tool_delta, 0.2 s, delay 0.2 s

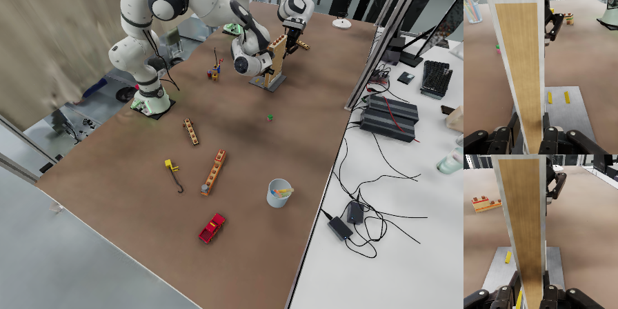R 202 718 1112, 49 52 70, 83 -1 -56, 31. L 300 715 1251, -48 55 -68, -81 0 58, 31. Camera 850, -1 82 58, 100 1 0

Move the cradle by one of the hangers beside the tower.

R501500493500500500512 L500501495500500500511
